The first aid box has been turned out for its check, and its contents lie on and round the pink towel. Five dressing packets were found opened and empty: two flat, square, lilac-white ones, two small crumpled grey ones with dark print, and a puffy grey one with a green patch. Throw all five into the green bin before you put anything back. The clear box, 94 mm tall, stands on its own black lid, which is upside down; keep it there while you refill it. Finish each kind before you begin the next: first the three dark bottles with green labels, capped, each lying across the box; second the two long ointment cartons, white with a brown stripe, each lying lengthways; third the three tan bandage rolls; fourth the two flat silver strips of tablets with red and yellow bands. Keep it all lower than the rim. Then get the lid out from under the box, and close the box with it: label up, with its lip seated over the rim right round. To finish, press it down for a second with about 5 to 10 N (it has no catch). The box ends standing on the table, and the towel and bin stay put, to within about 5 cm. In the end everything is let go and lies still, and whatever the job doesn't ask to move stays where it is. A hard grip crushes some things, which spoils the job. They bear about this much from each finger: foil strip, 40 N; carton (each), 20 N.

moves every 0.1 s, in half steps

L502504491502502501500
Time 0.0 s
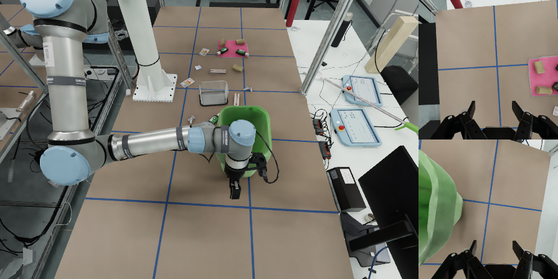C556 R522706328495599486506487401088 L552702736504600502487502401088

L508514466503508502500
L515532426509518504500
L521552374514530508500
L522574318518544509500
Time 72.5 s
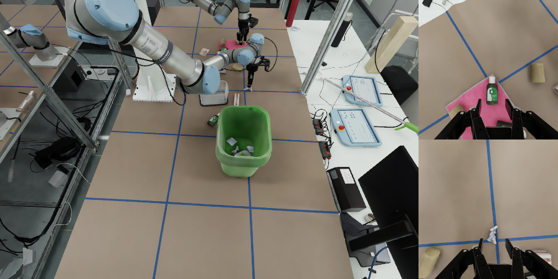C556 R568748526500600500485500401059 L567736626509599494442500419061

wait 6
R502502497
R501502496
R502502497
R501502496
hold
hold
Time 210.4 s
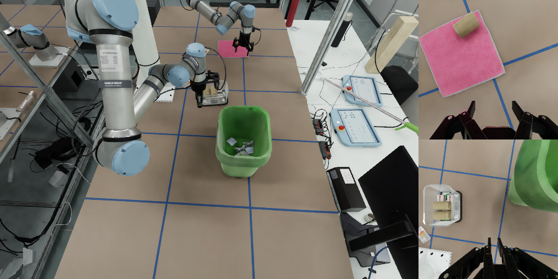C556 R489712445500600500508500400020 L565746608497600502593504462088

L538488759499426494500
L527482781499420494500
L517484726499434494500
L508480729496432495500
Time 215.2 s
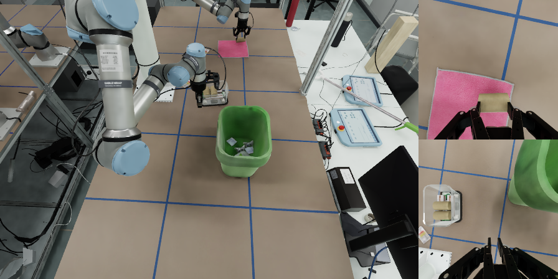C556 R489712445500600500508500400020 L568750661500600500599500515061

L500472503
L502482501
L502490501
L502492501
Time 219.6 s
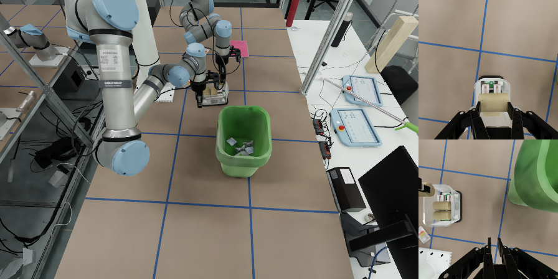C556 R489712445500600500508500400020 L521721506501600500507500400061

hold
hold
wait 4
L502514501
L502524501
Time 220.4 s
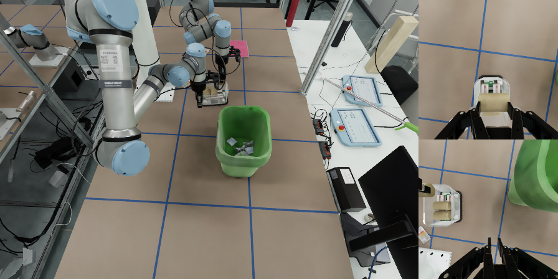C556 R489712445500600500508500400020 L521721506501600500507500400061

L502536501
L500544503
L502550504
L500552503
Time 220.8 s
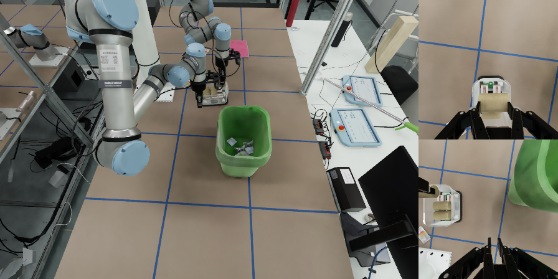C556 R489712445500600500508500400020 L521725506501600500507500400061

L500554503
L500542503
L499542504
L499544504
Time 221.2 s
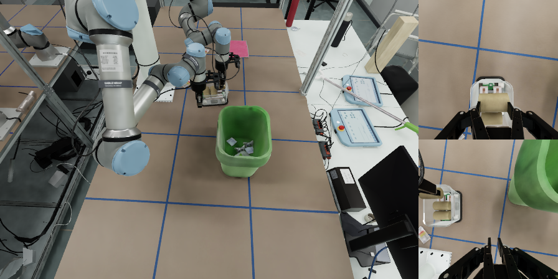C556 R489712445500600500508500400020 L521730505501600500507500400061

L499548504
L500550503
L500552503
L500552503
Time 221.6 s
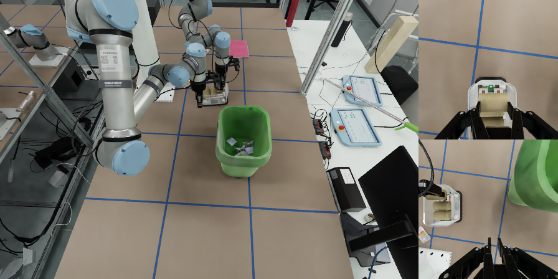C556 R489712445500600500508500400020 L521736505501600500507500400061

L502552504
L501542506
L501536506
L499532504
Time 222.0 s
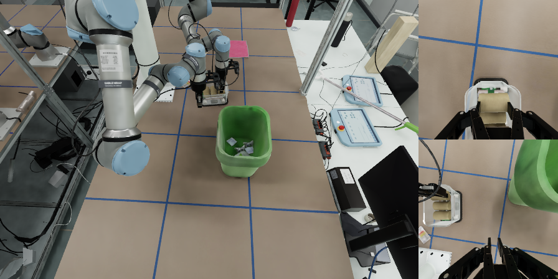C556 R489712445500600500508500400020 L521741506501600500507500400061

L500526503
L500524503
L500518503
L500514503
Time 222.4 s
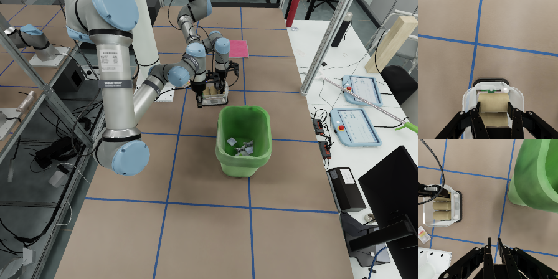C556 R489712445500600500508500400020 L521743506501600500507500400061

L500510503
L499508504
L499504504500500500517
L499502504500502500517
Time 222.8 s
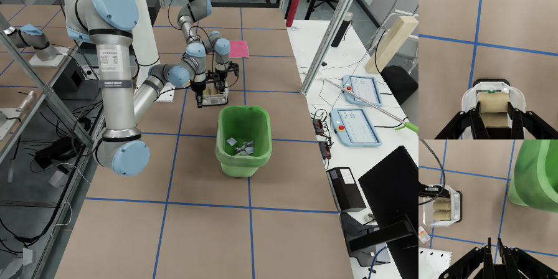C556 R489712445500600500508500400020 L521744506501600500507500400061

L500502503500502500517
L499498502500502500517
L500496500500500500514
L500496500
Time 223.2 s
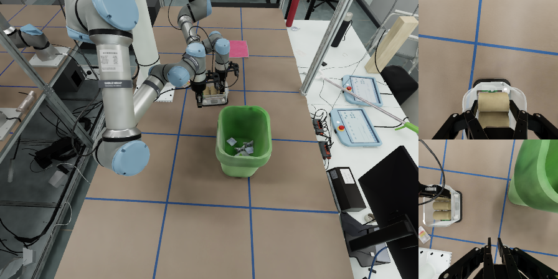C556 R489712445500600500508500400020 L521744506501600500507500400078

L500484500
L500474500
L500462500
L501456498
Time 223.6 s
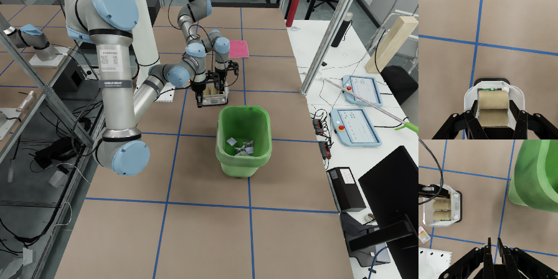C556 R489712445500600500508500400020 L521742506501600500507500400078

L503452500
L502452497
L502454497
L504464495
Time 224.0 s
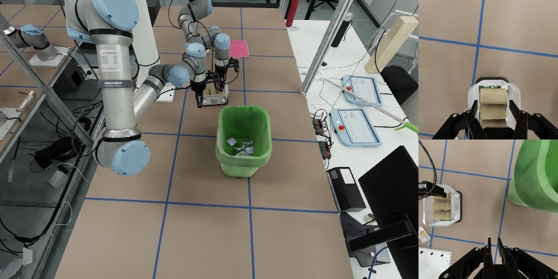C556 R489712445500600500508500400020 L521737507501600501507501400078

L502474497
L502484497
L502490497
L504492495
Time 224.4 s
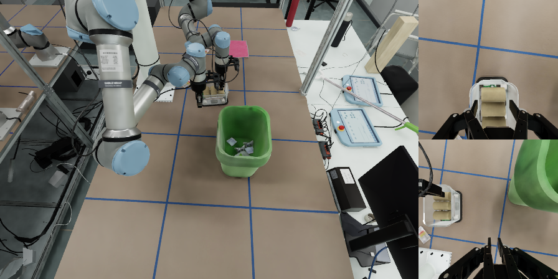C556 R489712445500600500508500400020 L521735507501600501507500400078

L504494495
L502494497
L502496497
hold
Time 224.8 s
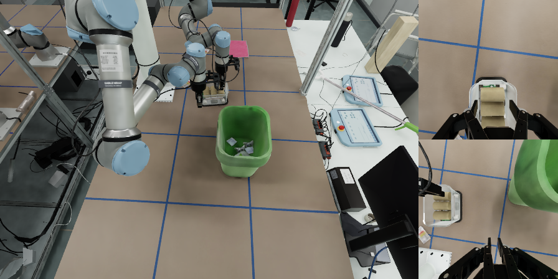C556 R489712445500600500508500400020 L521734506501600500507500400078

hold
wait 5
L494502508499498502500
L478504526499488502500
L456506552496474505500
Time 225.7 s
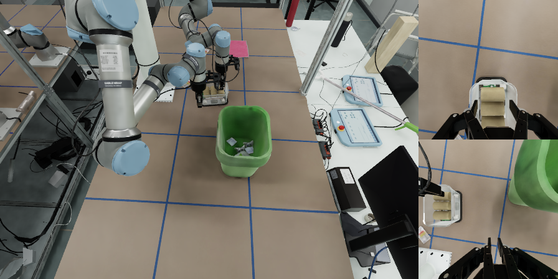C556 R489712445500600500508500400020 L521734507500600500509500400078

L431504583495458506500
L409502610494444508500
L395494629494436508500
L392486634496434509500
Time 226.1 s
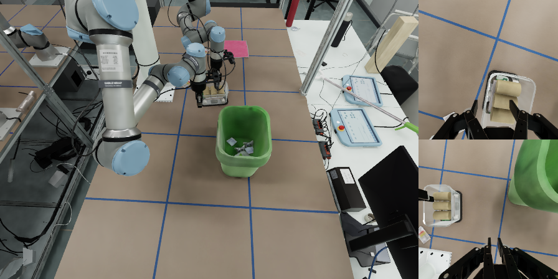C556 R489712445500600500508500400020 L512734518498600497529498404078

L399482624496440509500
L418482601497452508500
L445486568498468506500
L465490541500480503500
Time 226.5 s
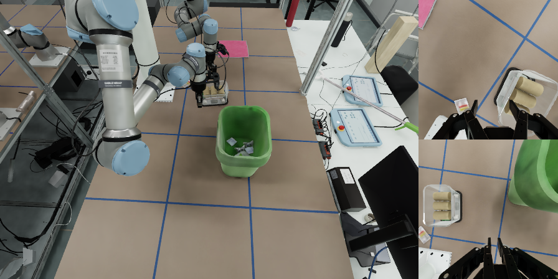C556 R489712445500600500508500400020 L502732531496600495549498413078

L481494523499490502500
L489498512
L492500507
L495500504
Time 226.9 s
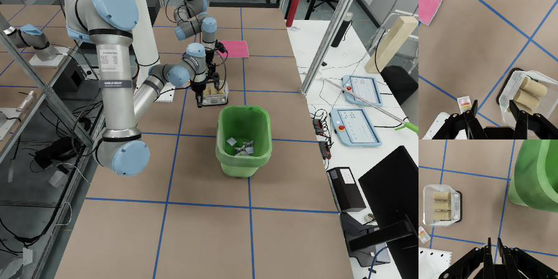C556 R489712445500600500508500400020 L500732533495600495552498414078

hold
hold
hold
L481514506502498501500
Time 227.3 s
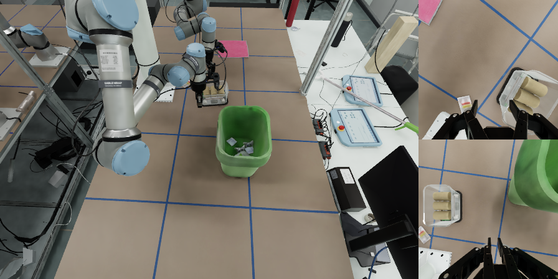C556 R489712445500600500508500400020 L499732533495600495552498414078

L431546523500488503500
L366580548500478503500
L309602570498468506500
L285604583498462506500
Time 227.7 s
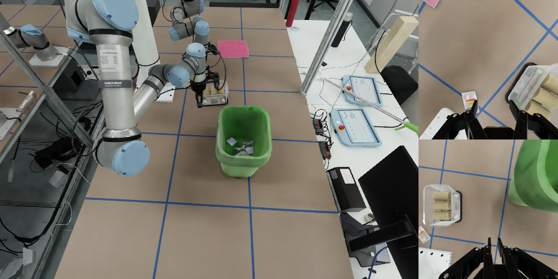C556 R489712445500600500508500400020 L486740538494600494558499419078

L329578567498470506500
L363556558499476504500
L414534536499484504500
L449518522500490503500
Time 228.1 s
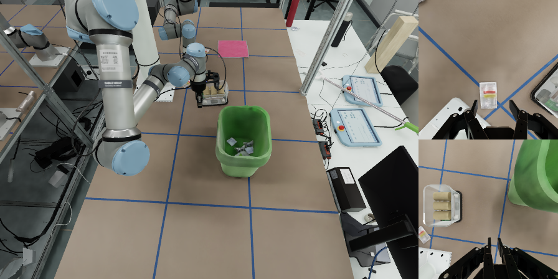C556 R489712445500600500508500400020 L468748545493600493567499425078

L473510513
L488504506
L496502502
hold
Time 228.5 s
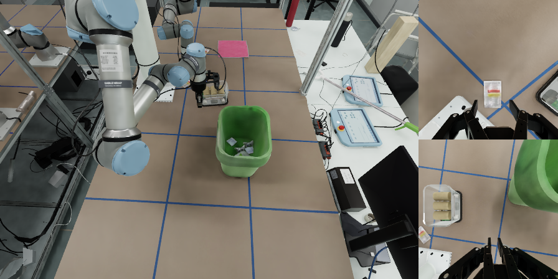C556 R489712445500600500508500400020 L466748546492599493568500427078

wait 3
L500512497
L498524496
L496536495
L495542494
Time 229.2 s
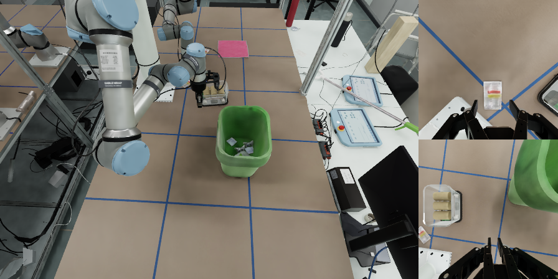C556 R489712445500600500508500400020 L465751546492599493568500427078

L495546494
L496546492
L496538495
L496532495
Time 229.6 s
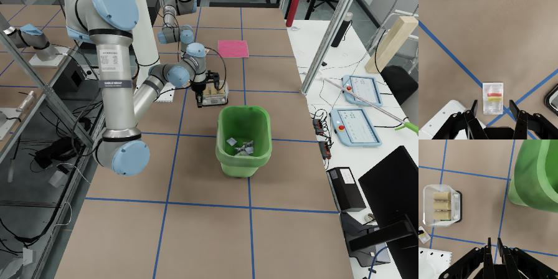C556 R489712445500600500508500400020 L465756545492599493568500427078

L498528496
L498524496
L498520496
L498514496
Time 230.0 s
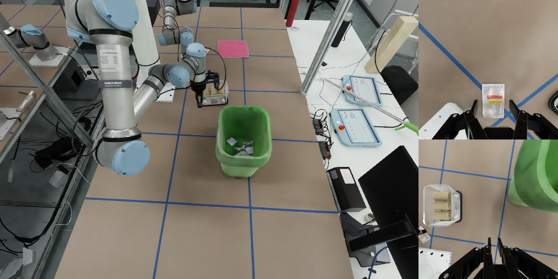C556 R489712445500600500508500400020 L465759545492599493568500427078

L498510499
L498506499
L498504499
L498502499500498500476
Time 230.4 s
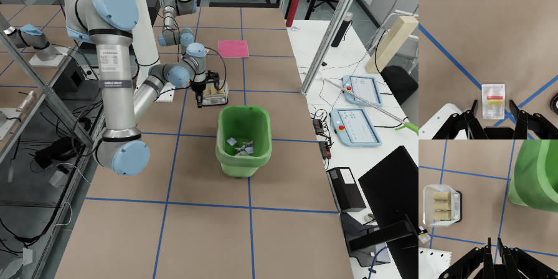C556 R489712445500600500508500400020 L465760545492599493568500427078

L500502500500498500476
L500502500500498500476
hold
L500500500500500500486
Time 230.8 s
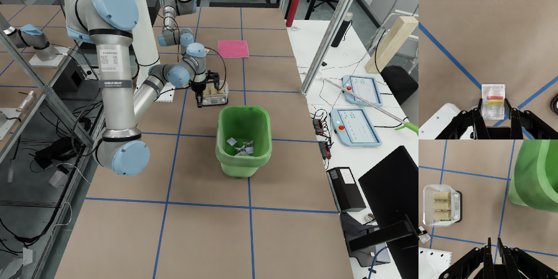C556 R489712445500600500508500400020 L464760545493599493569500427055

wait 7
L500488500
L500476500
L500464500
L501456498
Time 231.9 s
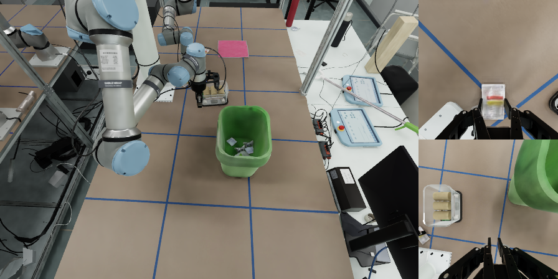C556 R489712445500600500508500400020 L464758545493600493569500427054

L501450498
L501450498
L501462498
L502472497
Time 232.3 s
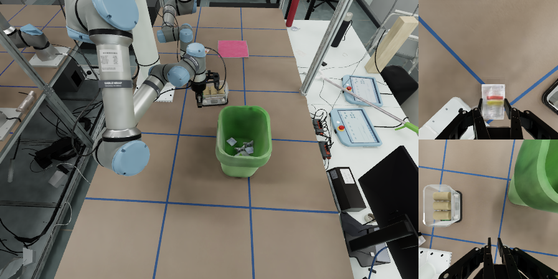C556 R489712445500600500508500400020 L464753545492600494568500427054

L502484497
L502490497
L502494497
L502496497
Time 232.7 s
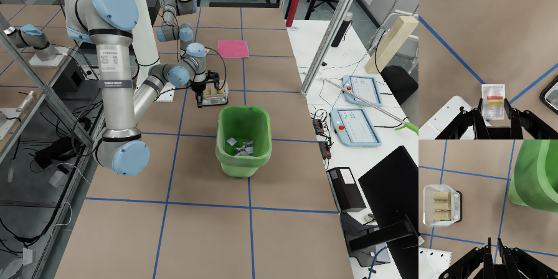C556 R489712445500600500508500400020 L464752545492600493569500427054

L501496498
hold
hold
hold
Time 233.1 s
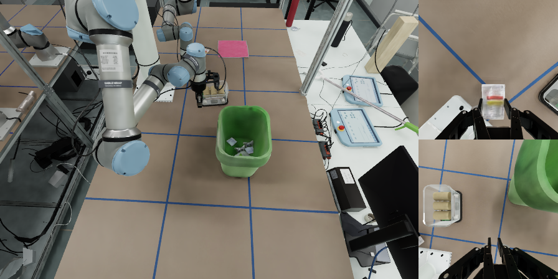C556 R489712445500600500508500400020 L464751545493599493569500427054

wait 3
L544466480500490500500
L638380440501470498500
L725282410501450498500
L707298419501454498500
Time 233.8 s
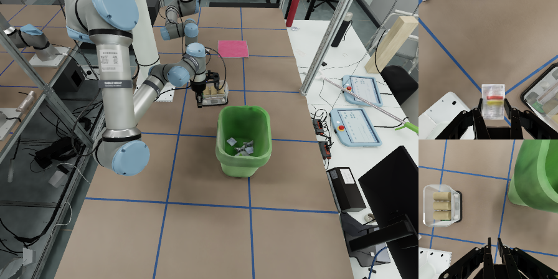C556 R489712445500600500508500400020 L477740539494600492575500434054

L657340442501464498500
L631354457500468500500
L585402473500480500500
L557432483500486500500
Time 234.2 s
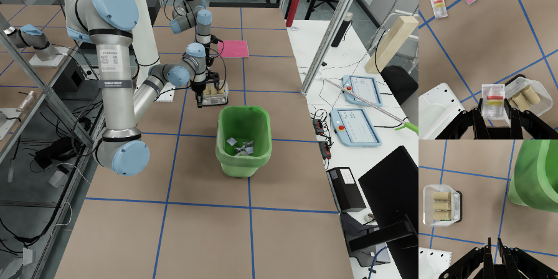C556 R489712445500600500508500400020 L495722533495600492584500445054

L534460491500492500500
L518480496
L508490499
L504496498
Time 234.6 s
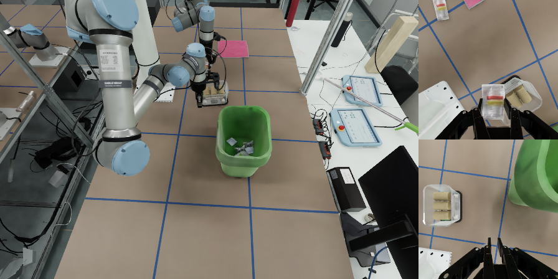C556 R489712445500600500508500400020 L498718532495600491585499448054

hold
hold
hold
L504506495502496501500
L515516476500486500500
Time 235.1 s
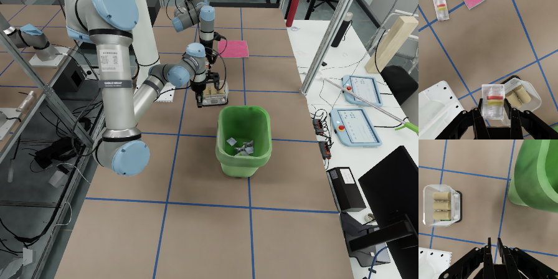C556 R489712445500600500508500400020 L498718531495600492586500448054

L533528452500470500500
L553542425500452500500
L572552402500438500500
L583558387498426499500
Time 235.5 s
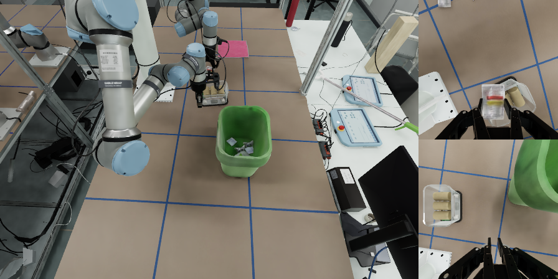C556 R489712445500600500508500400020 L503722524497600491593500464054

L588560384498422499500
L586556387498422499500
L577548403497432500500
L560536425497446500500
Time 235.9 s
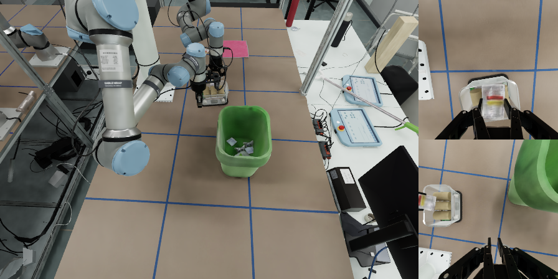C556 R489712445500600500508500400020 L513729510500600490600500494054

L538524451497464500500
L523514472498478499500
L512508484498490499500
L506504492
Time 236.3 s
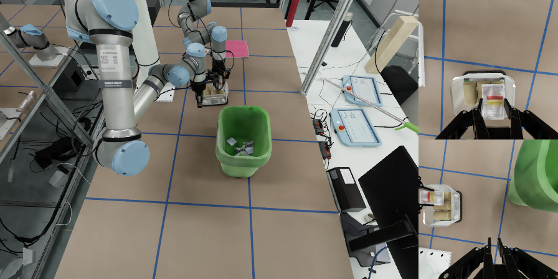C556 R489712445500600500508500400020 L517731506501599490600500506054

L504502495
hold
hold
hold
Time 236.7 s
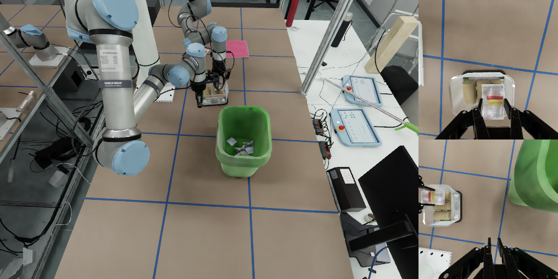C556 R489712445500600500508500400020 L518732506501599489600499507054

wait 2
L499512502
L499524502
L499536502502498501500
L498536503
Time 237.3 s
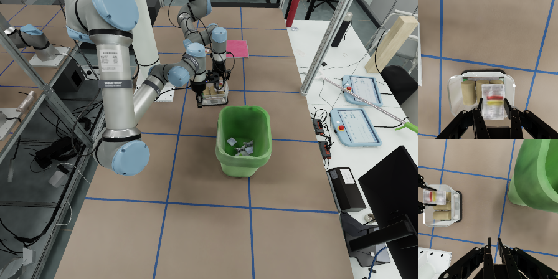C556 R489712445500600500508500400020 L518733505501599489600499507054

L496536505
L496532505
L496528505
L496524505
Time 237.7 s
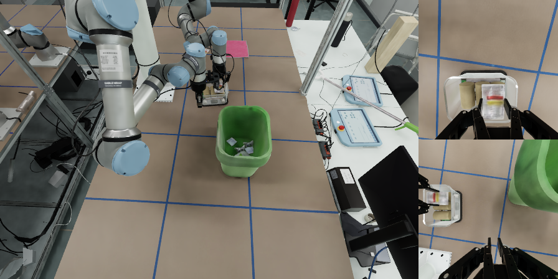C556 R489712445500600500508500400020 L518737505501599489600500507054

L498520503
L498516503
L498512503
L498508503
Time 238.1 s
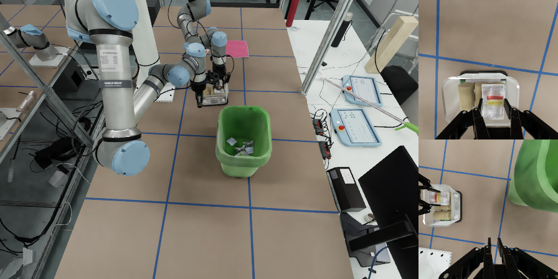C556 R489712445500600500508500400020 L518738505501599490600500507054

L498506503500500500510
L498504503500500500510
L499502504500500500510
L499500502500500500510
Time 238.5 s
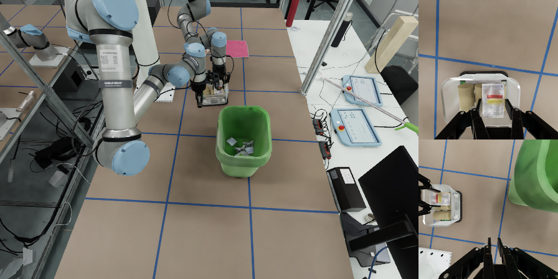C556 R489712445500600500508500400020 L517739506501599490600500507062

L499486502
L500472500
L500468500
L500462500500500500512
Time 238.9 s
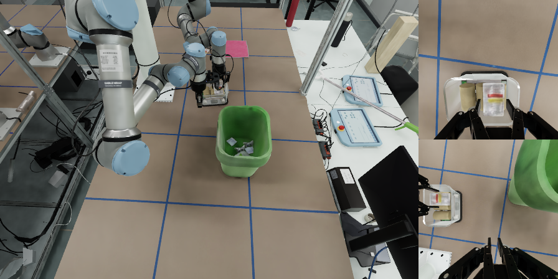C556 R489712445500600500508500400020 L517737506501599490600500507064

L503456500500500500512
L503452500500500500512
L504448498500500500512
L504444495498500499505
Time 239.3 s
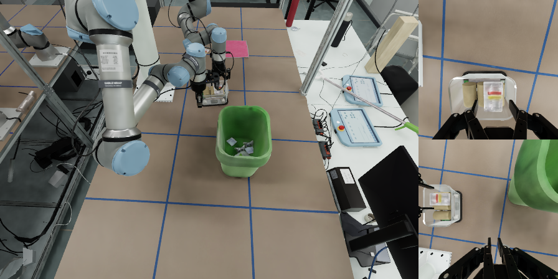C556 R489712445500600500508500400020 L517732506501600490600500508076

L504448495
L504446495
L502446497
L502444497
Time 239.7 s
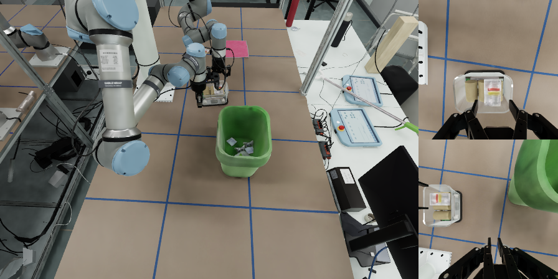C556 R489712445500600500508500400020 L517727506501599490600500508076

L502444497
L502444497
L504448495
L504460495
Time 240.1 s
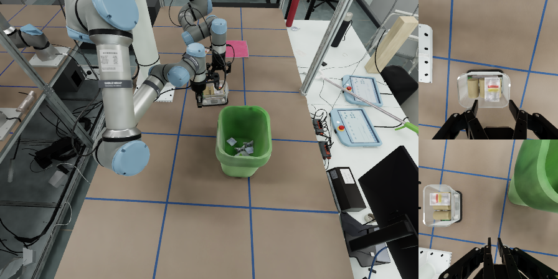C556 R489712445500600500508500400020 L517721506501599490600499508076

L504470495
L502480497
L502486497
L502490497
